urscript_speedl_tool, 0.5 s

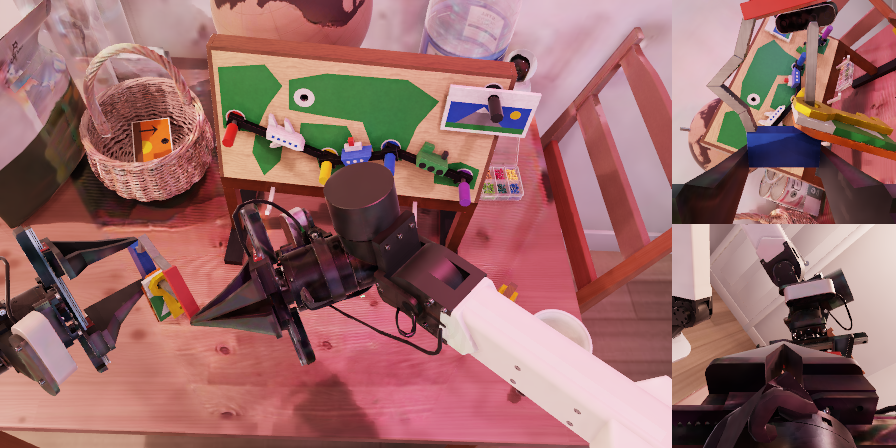R -108 499 199, -93 15 -34, -33 -74 59, 0. L -194 537 274, 75 13 65, 26 85 -47, 48. Camera 849, 3 85 52, 100 -3 0

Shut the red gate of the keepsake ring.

speedl(in_tool([-0.012, -0.005, 0.006, 0.00, 0.00, 0.00]), a=5) # right
rq_move(255) # right
speedl(in_tool([0.000, 0.000, 0.000, 0.00, 0.00, 0.00]), a=5) # left
rq_move(239) # left
